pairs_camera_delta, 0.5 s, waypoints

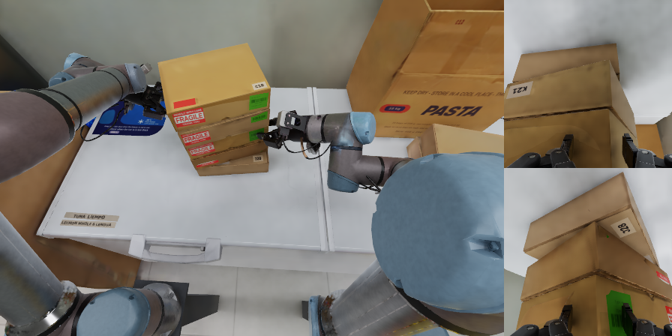R 39 -126 733, -75 -11 66, -48 77 -42, 55. L -257 -204 784, 87 32 36, 12 -87 49, 56. Camera 769, -2 -49 -87

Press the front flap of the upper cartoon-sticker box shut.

R: position x=+7 y=+3 z=+1 rotation rx=+0.0 ry=-0.3 rz=-0.3 grip=+1 | L: position x=-8 y=-2 z=+4 rotation rx=+0.0 ry=-0.2 rz=-0.1 grip=+1
